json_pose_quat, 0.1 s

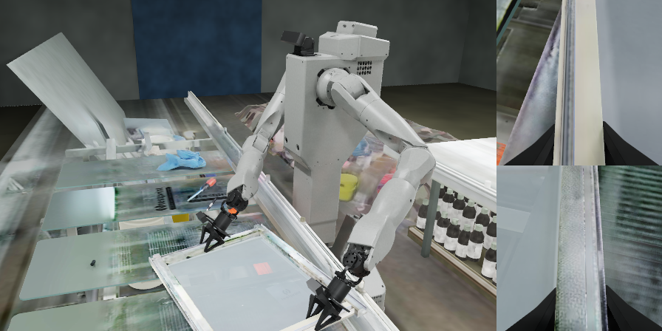R 632 304 40, 67 11 -74, 17 -99 0, 37. L 452 813 38, 68 10 -73, 16 -99 1, 36. Camera 977 1693 880, -33 -88 -34, -94 35 0
{"right": {"position": [0.632, 0.304, 0.040], "rotation": [0.029, -0.928, -0.078, -0.362], "gripper": 0.037}, "left": {"position": [0.452, 0.813, 0.038], "rotation": [0.022, -0.926, -0.076, -0.370], "gripper": 0.036}}

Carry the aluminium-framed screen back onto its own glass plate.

{"right": {"position": [0.639, 0.305, 0.050], "rotation": [0.032, -0.924, -0.077, -0.373], "gripper": 0.000}, "left": {"position": [0.458, 0.815, 0.048], "rotation": [0.026, -0.921, -0.073, -0.383], "gripper": 0.000}}
